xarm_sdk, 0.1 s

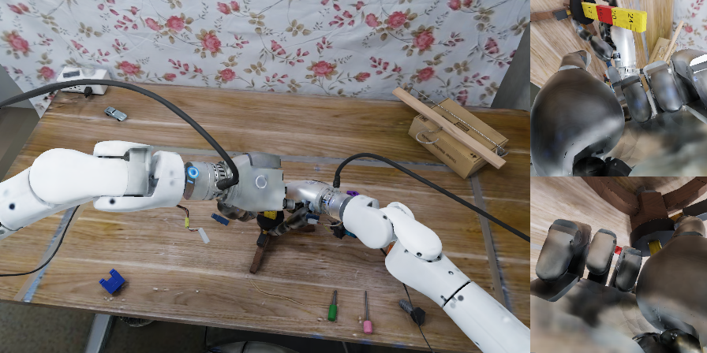R 523 -23 81, -14 70 -70, -98 -19 1, 60, tips 25 -125 249, 24 -200 249, 29 -143 144, 51 -138 138, 63 -148 117. L 432 -10 266, 44 1 -90, 36 -92 17, 32, tips -44 149 230, -42 190 229, -14 157 133, 6 159 130, 23 168 117. Camera 36 -36 891, 60 4 -80, 6 -100 0
right.set_servo_cartesian([522.7, -23.0, 80.9, 178.9, 45.3, -80.0])
right.set_gripper_position(535)
right.move_thumb(25.1, -125.0, 249.2)
right.move_index(23.5, -200.0, 249.0)
right.move_middle(28.6, -142.8, 144.4)
right.move_ring(50.8, -138.5, 137.7)
right.move_little(63.1, -148.3, 117.0)
left.set_servo_cartesian([432.2, -9.6, 265.9, 169.6, -24.1, 25.5])
left.set_gripper_position(286)
left.move_thumb(-43.9, 148.8, 229.7)
left.move_index(-42.3, 189.6, 229.2)
left.move_middle(-14.1, 157.2, 132.9)
left.move_ring(5.7, 159.4, 129.9)
left.move_little(23.5, 168.4, 117.1)

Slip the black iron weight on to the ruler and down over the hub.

right.set_gripper_position(676)
right.move_thumb(25.1, -124.9, 249.2)
right.move_index(23.7, -199.7, 249.0)
left.set_servo_cartesian([432.2, -9.5, 265.9, 169.6, -24.2, 25.6])
left.set_gripper_position(304)
left.move_thumb(-43.8, 149.1, 229.6)
left.move_index(-42.1, 189.1, 229.0)
left.move_middle(-14.1, 157.3, 132.8)
left.move_ring(5.7, 159.3, 130.0)
